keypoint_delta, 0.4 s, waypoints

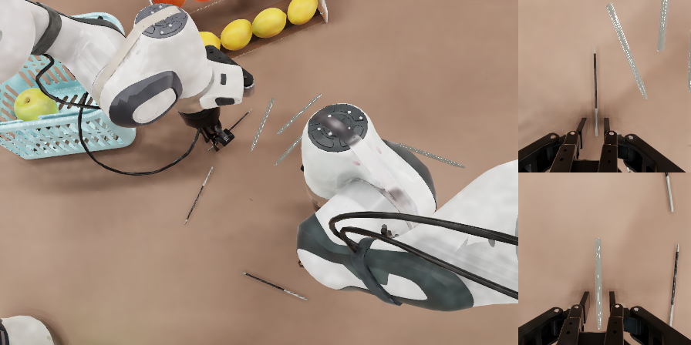R 33 838 264, 1 100 -1, 33 -1 -95, 28. L -196 834 444, -1 100 0, 71 1 -71, 28. Camera 851, -11 91 40, 99 12 0

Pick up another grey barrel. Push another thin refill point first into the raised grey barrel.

R499501500498499506501499497 L502504501499500505505500498
